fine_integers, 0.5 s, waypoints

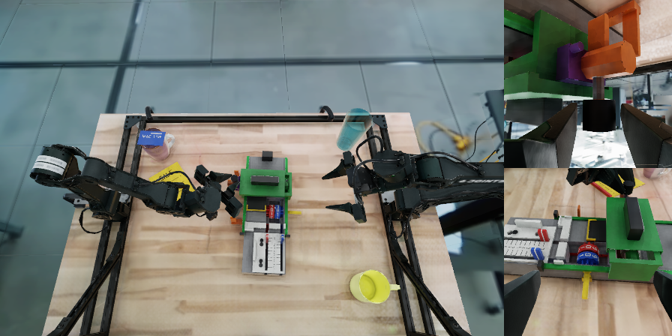R 5 -197 194, -1 85 -53, 100 2 0, 81. L 75 73 114, 60 -64 -48, 72 69 -3, 31. Camera -262 10 937, 42 0 -91, 0 -100 -1
500,-19665,19419,-15886,-16174,-8859,8080,7538,7305,11403,8089,19501,-5191,3066

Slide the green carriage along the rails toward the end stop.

547,-19671,19374,-15881,-16181,-8885,8076,7062,7771,11717,8074,19521,-5046,3128
